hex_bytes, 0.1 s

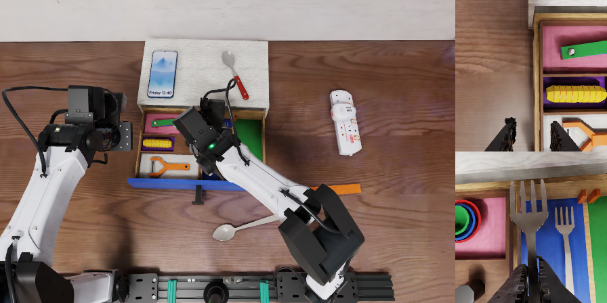R -41 765 315, -6 82 57, 100 8 -1, 7. L -255 714 289, 5 91 42, 100 -4 -5, 23. Camera 866, 1 95 32, 100 -1 0

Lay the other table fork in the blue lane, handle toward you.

8017FA8018087F87FEFFF8008077FF7FB7FD807BE7
